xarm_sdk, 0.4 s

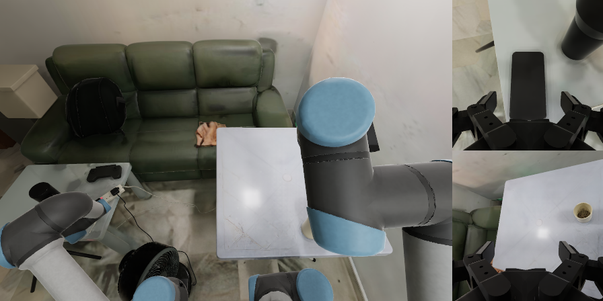R 266 -196 883, 49 -35 -80, -86 -10 -49, 85. L 380 936 98, 12 49 -86, 97 -23 0, 85. Camera -43 27 1259, 62 -2 -78, -4 -100 0
right.set_servo_cartesian([265.9, -196.2, 882.7, -148.3, -20.3, -95.7])
right.set_gripper_position(849)
left.set_servo_cartesian([379.9, 936.4, 97.8, 179.7, -30.2, 76.9])
left.set_gripper_position(847)

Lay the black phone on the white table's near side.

right.set_servo_cartesian([265.8, -196.2, 882.6, -148.4, -20.3, -95.7])
right.set_gripper_position(850)
left.set_servo_cartesian([377.6, 936.9, 92.6, 179.8, -30.0, 77.1])
left.set_gripper_position(850)
